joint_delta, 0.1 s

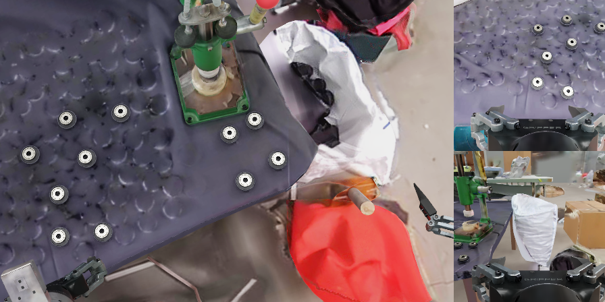R joints -99 80 34 128 9 -14 -5, 412 -210 110, 95 14 -29, 15 -99 0, 103. L joints -39 -5 88 -114 -122 33 -42, 449 401 89, 42 4 -91, 10 -100 0, 102. Camera 291 183 1215, 22 -7 -97, -31 -95 0

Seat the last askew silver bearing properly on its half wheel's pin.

L499519499485518502509501
